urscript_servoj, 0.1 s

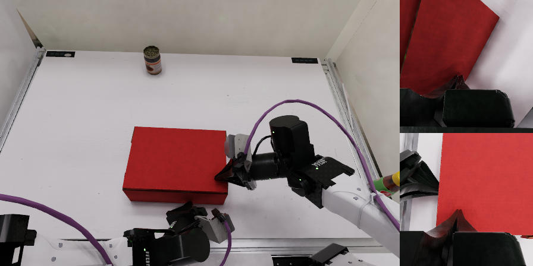R joints 26 70 37 -9 -54 -36, 209 -66 132, 4 92 -40, 100 -4 1, 0. L joints -82 92 32 19 -41 15, 166 0 39, 73 -46 -50, -68 -41 -61, 3. Camera -1 5 702, 51 -4 -86, -2 -100 4
servoj([0.4466, 1.2185, 0.6531, -0.1619, -0.9473, -0.6352]) # right
rq_move(255) # right
servoj([-1.4254, 1.5990, 0.5500, 0.3326, -0.7077, 0.2608]) # left
rq_move(247) # left

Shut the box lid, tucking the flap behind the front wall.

servoj([0.4431, 1.2386, 0.6445, -0.1527, -0.9324, -0.6470]) # right
rq_move(248) # left
